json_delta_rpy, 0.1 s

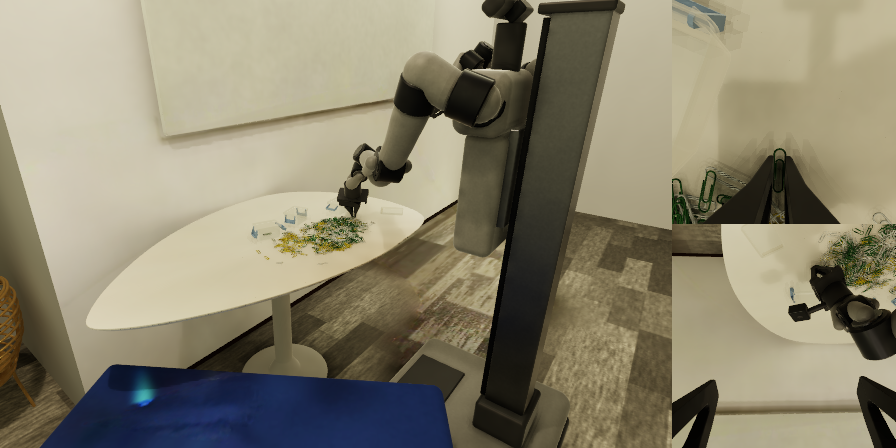R 275 -243 360, 57 1 -82, -3 100 -1, 90. L 488 -156 13, 16 -31 -94, -89 -45 0, 7. Camera -319 979 540, 57 -73 -38, -79 -62 0

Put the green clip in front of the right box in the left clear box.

{"left": {"position": {"x": 0.4, "y": 0.9, "z": 5.7}, "rotation": {"roll": 0.1, "pitch": -0.1, "yaw": 0.2}}}
